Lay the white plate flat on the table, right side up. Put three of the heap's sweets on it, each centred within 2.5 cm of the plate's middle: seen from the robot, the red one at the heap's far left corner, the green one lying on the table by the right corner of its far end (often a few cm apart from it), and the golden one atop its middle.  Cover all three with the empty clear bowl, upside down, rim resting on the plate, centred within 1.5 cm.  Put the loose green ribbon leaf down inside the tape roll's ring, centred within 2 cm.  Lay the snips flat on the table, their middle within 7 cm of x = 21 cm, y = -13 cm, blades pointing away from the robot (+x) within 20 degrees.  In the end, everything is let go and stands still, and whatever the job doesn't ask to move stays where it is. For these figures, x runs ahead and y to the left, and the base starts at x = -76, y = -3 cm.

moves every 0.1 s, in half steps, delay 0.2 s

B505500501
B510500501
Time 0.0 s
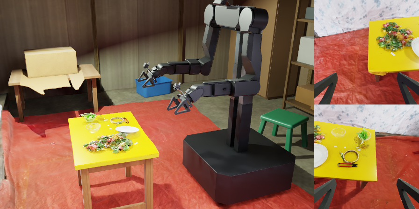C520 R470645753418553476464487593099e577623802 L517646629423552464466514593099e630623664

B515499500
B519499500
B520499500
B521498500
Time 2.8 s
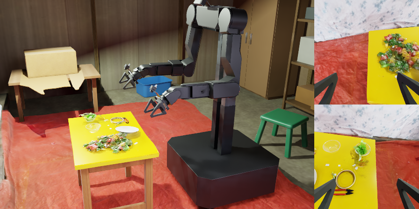C520 R439645743418553476464487593099e547623792 L486646620423552464466514593099e599623655

B521498499
B521498500
B520498500
B520498500
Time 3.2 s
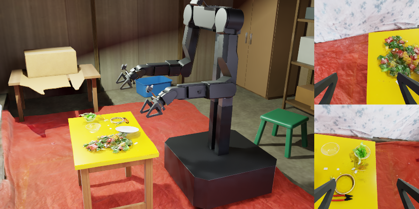C520 R434645742418553476464487593099e542623791 L481646618423552464466514593099e594623653

B520498500
B520498500
B521498500
B521498499
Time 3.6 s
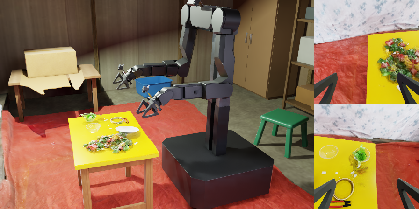C520 R430645740418553476464487593099e537623789 L476646617423552464466514593099e589623652

B521497500
B521497500
B520498500
B520498500
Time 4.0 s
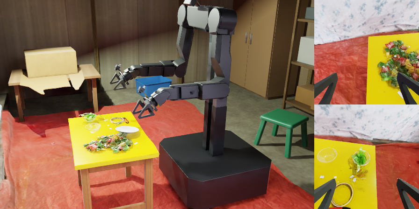C520 R425645739418553476464487593099e532623788 L471646616423552464466514593099e584623650

B520498500
B520498500
B520498500
B521498500
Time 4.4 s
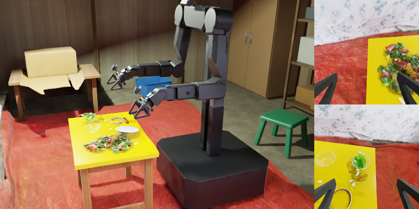C520 R420645737418553476464487593099e527623787 L466646614423552464466514593099e579623649

B521498499
B521498499
B521498500
B520498500
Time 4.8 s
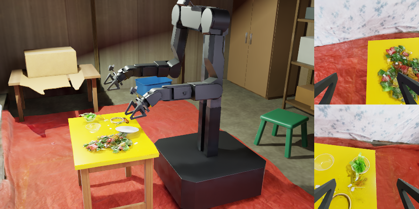C520 R415645736418553476464487593099e522623785 L462646613423552464466514593099e575623647

B520498500
B520498500
B520498500
B521497499
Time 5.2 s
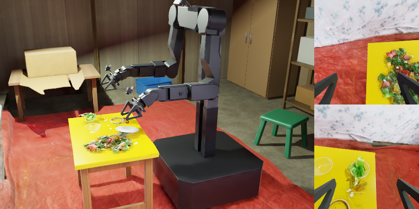C520 R410645735418553476464487593099e517623784 L457646611423552464466514593099e570623646

B521497499
B521497500
B521498500
B520498500
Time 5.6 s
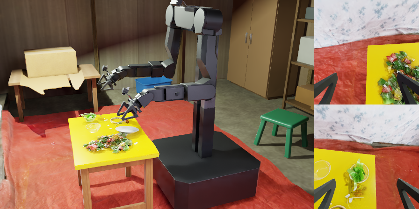C520 R405645733418553476464487593099e513623782 L452646610423552464466514593099e565623645

B520498500
B520498500
B520498499
B520498500
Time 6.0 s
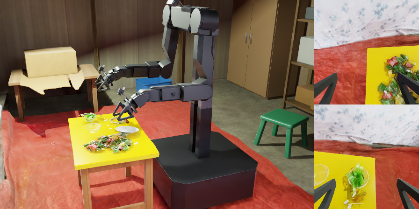C520 R400645732418553476464487593099e508623781 L447646609423552464466514593099e560623643

B521498500
B521498500
B521498500
B521498499
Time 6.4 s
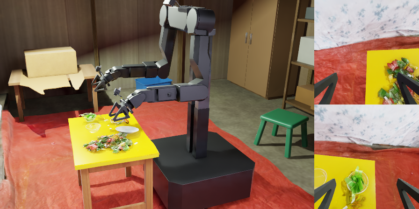C520 R395645731418553476464487593099e503623780 L442646607423552464466514593099e555623642

B520498499
B520498500
B520498500
B520498500
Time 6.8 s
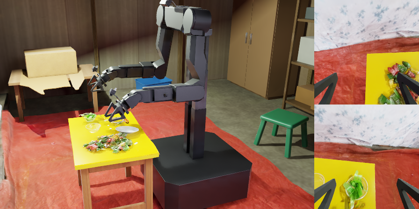C520 R390645729418553476464487593099e498623778 L437646606423552464466514593099e550623640

B520498500
B521498500
B521498500
B521498499
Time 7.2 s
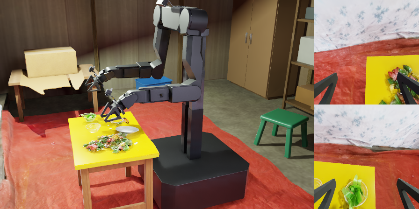C520 R386645728418553476464487593099e493623777 L432646604423552464466514593099e545623639

B521498500
B515498500
B510498500
B506499500
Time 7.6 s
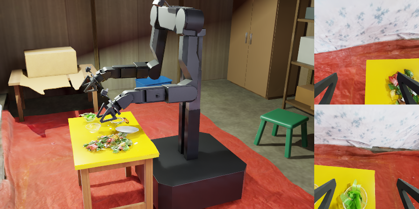C520 R381645726418553476464487593099e489623775 L427646603423552464466514593099e541623638

hold
hold
hold
hold
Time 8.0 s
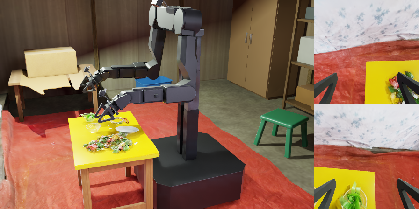C520 R379645726418553476464487593099e487623775 L425646603423552464466514593099e538623637

Re500506500 Le500506500
Re500512500 Le501512498
Re497518501 Le501518498
Re499522502 Le501522498
Re499526502 Le500526500
R497506501e497526501 Le501528498
R497502501e497526503 Le501528498
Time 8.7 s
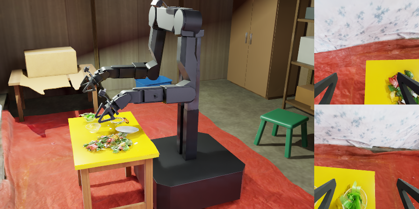C520 R379645726419554476464487593099e486624775 L426646603424554464466514593099e538624637

R497500503e497526503 Le499526497
R495500502e495526502 Le499526497
R497504503e496526500 L499504497e499526497
R496502499e496526500 L499502497e498526495
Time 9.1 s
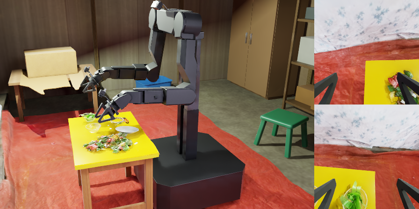C520 R379645726419553476464487593099e486627775 L426646603423553464466514593099e538627637

Re496526500 Le498526495
Re496526500 Le498526495
R500506500e497526501 L499504497e497526497
R502508501e497526501 L501506498e499526497
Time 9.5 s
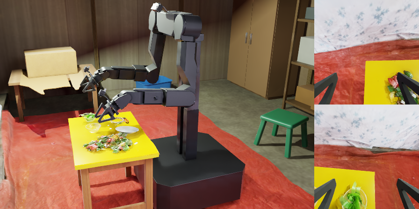C520 R379645726419553476464487593099e486630775 L425646603423553464466514593099e538630637

R500508500e497526501 L501506498e499526497
R500506500e496526500 L500506500e499526497
R500504500e496526500 L500506500e497526497
R500504500e496526500 L500506500e497526497
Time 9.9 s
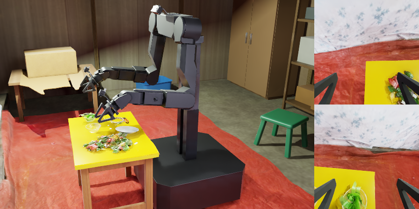C520 R379645726419553476464487593099e485633775 L425646603423553464466514593099e538633636

R500506500e496526500 L500506500e497526497
R500506500e496526500 L500506500e497526497
R500508500e496526500 L500506500e497526497
R500506500e496526500 L500506500e497526497
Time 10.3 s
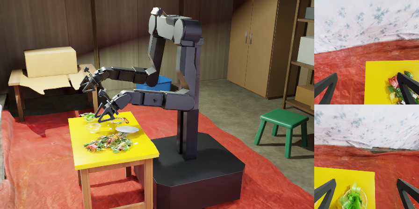C520 R379645726419553476464487593099e484636775 L425646603423553464466514593099e537636636

R500506500e496526500 L500506500e497526497
R500506500e496526500 L500506500e497526497
R500506500e496526500 L500506500e497526497
R500506500e496526500 L500506500e497526497
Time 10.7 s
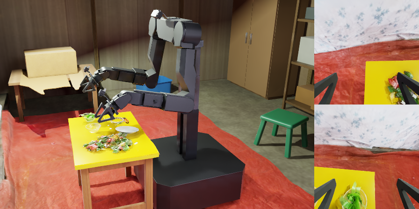C520 R379645726419553476464487593099e484639775 L425646603423553464466514593099e537639635

R500506500e496526500 L500506500e497526497
R500506500e494526500 L502506501e497526497
R500506500e494526500 L500506500e495526496
R500506500e494526500 L500506500e495526496
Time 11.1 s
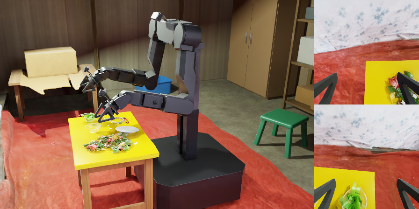C520 R379645726419553476464487593099e483642775 L425646603423553464466514593099e536642635

R500506500e494526500 L500508500e495526496
R502506501e494526500 L502508501e495526496
R500506500e494526500 L500506500e495526496
R500506500e494526500 L500506500e495526496
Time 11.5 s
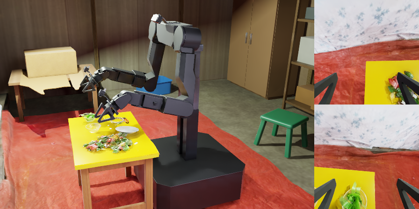C520 R379645726419553476464487593099e482644775 L425646603423553464466514593099e536644634

R500508500e494526500 L500506500e495526496
R502508501e494526500 L500508500e495526496
R500508500e494522498 L500506500e495522496
R500504500e494518498 L500506500e497518497
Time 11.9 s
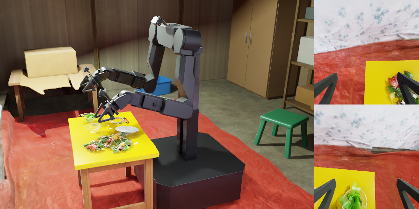C520 R379645726419553476464488593099e481647775 L425646603423553464466514593099e535647634

R500506500e494516498 L502506501e497516497
Re494514498 Le497514497
Re496512499 Le496512499
Re494514498 Le495514496
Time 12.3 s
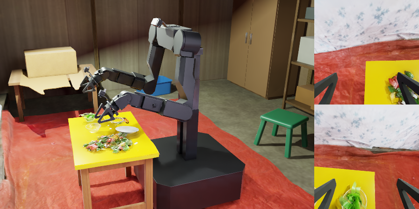C520 R379645726418553476464487593099e481649775 L425647603423553464466514593099e535649633

Re494514500 Le495514496
Re494516500 Le495516496
R502506501e496516500 L501506503e494516498
Re496514500 Le494514498
Re496514500 Le494514498
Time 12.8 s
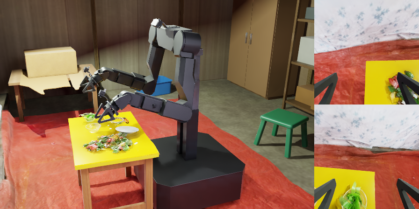C520 R379645726419553476464487593099e480650775 L425647603423553464466514593099e534650633

Re496514500 Le495512496
Re496514500 Le495514496
R502504501e496514500 Le495512496
Re496514500 Le495514496
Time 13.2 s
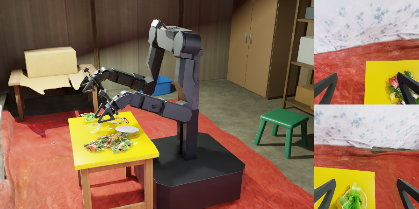C520 R379645726419553476464488593099e480651775 L425647603423553464466514593099e534651633

Re496514500 Le495514496
Re496512500 Le494514498
Re494512500 Le494514498
Re494514500 Le494514498
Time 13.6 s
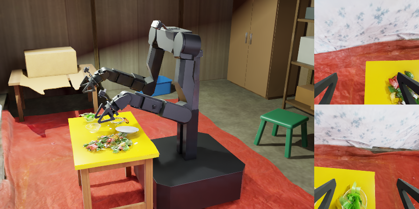C520 R379646726419553476464488593099e479652775 L425647603423553464466514593099e534652633

Re496512500 Le495512496
Re496510500 Le495512496
Re496510500 Le495510496
Re496510500 Le496510499
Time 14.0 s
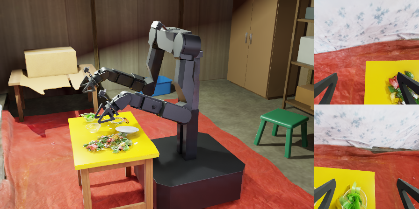C520 R379646726419553476464488593099e479653775 L425647603423553464466514593099e533653633

Re497508501 Le496508499
Re497506501 Le496506499
hold
hold
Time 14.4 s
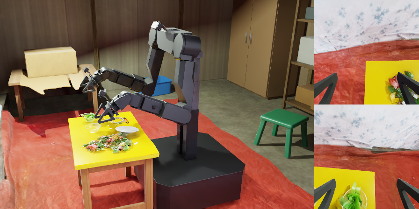C520 R379646726419553476464487593099e479653775 L425647603423553464466514593099e533653632

hold
hold
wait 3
L508510529507508492461
L518518556513514483461
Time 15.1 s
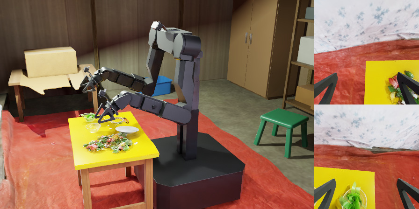C520 R379645726419553476464487593099e479653775 L425647603423553464466514593099e533653632

L522520568513518481475
L523526577516520480495
L523526560512516485500
L520524561512516485500
